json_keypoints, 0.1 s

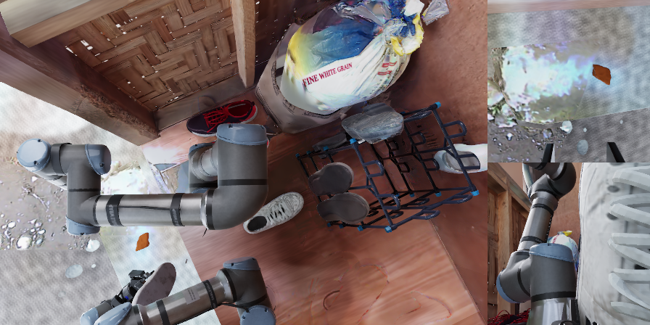R -310 58 44, 83 25 50, 34 -94 -8, 6. L -311 420 274, -15 -22 -96, -5 -97 23, 43. Camera 143 207 1368, 3 7 -100, 90 -43 0
{"right": {"points": [-409.6, 28.2, -16.2, -314.9, 70.6, 45.4, -306.0, 45.8, 43.2]}, "left": {"points": [-293.4, 446.2, 389.6, -312.6, 389.0, 281.2, -309.3, 450.3, 266.6]}}

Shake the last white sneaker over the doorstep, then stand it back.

{"right": {"points": [-405.9, 2.4, -16.1, -325.2, 36.4, 66.5, -312.9, 22.5, 57.7]}, "left": {"points": [-293.4, 446.3, 389.5, -312.5, 388.7, 281.1, -309.1, 450.5, 266.4]}}
